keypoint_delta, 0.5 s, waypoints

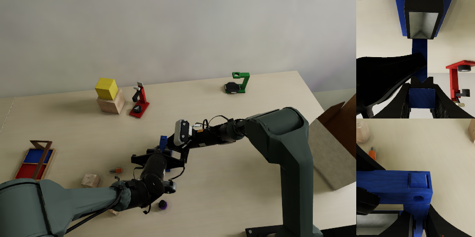R -45 669 348, -88 47 7, 8 0 100, 12. L -54 624 303, 8 62 78, -100 1 9, 21. Camera 723, 0 82 57, 100 0 0

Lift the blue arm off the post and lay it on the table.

R501503501502502514500502490 L499481501512498499485499502
